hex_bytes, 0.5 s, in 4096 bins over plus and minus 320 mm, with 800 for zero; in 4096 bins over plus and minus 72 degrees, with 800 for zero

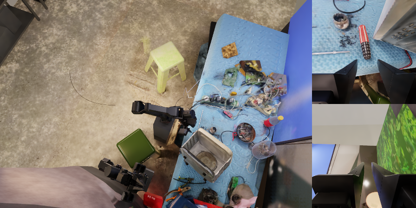R -63 1057 -83, 64 -73 -26, -37 1 -93, 15. L 258 1524 274, 55 71 -43, -43 -20 -88, 39. Camera 1578, 0 96 29, 100 0 0

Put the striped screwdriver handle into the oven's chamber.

800800800800800800D3F80E80D8977F07F780E8BF
